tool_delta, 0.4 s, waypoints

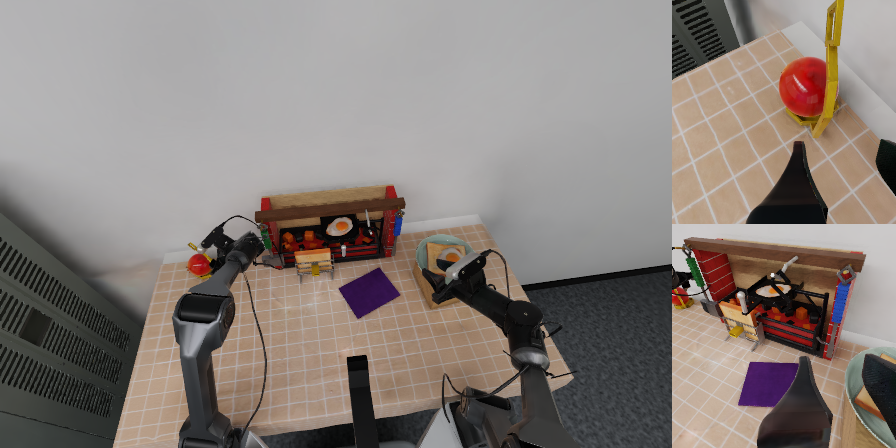R 218 674 425, -54 33 77, 82 1 57, 42. L -391 829 568, -65 70 29, 43 3 90, 54. Camera 939, -2 76 65, 100 3 0

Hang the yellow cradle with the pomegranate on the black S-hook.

R500500500500500500499 L504505502498501499501
